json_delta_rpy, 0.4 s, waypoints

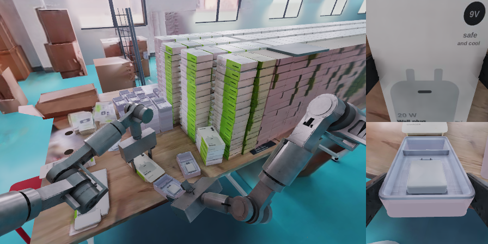R 471 28 52, 56 55 -62, 70 -71 0, 76. L 641 205 21, 0 -1 -100, 72 -70 0, 86. Base. Camera 52 -1 680, 82 1 -57, 1 -100 0

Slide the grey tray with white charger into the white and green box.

{"right": {"position": {"x": 39.7, "y": 41.3, "z": -0.7}, "rotation": {"roll": 0.0, "pitch": -0.4, "yaw": 0.0}, "grip": 0.74}, "left": {"grip": 0.88}}
